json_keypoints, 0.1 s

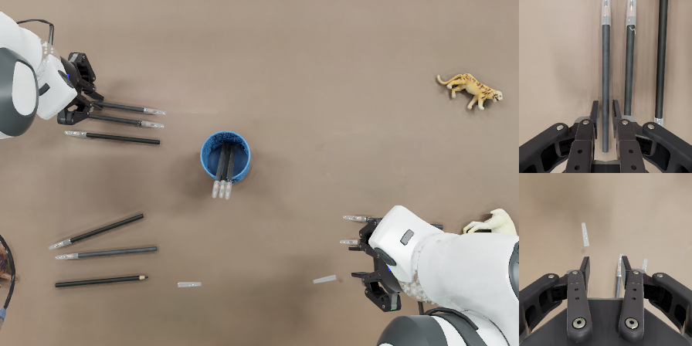R 383 -158 113, -2 30 -95, 100 6 0, 40. L 683 320 20, -3 -20 -98, -99 14 0, 18. Camera 437 13 883, 12 -1 -99, -1 -100 1
{"right": {"points": [385.5, -193.5, 227.2, 353.3, -159.5, 112.8, 412.9, -156.1, 112.5]}, "left": {"points": [687.0, 343.9, 137.6, 664.4, 323.0, 20.0, 702.1, 317.7, 19.9]}}

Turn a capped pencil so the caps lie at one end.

{"right": {"points": [385.5, -193.4, 227.3, 353.2, -159.5, 112.8, 413.1, -156.1, 112.6]}, "left": {"points": [678.5, 340.1, 163.8, 655.8, 321.3, 45.9, 694.2, 316.2, 45.7]}}
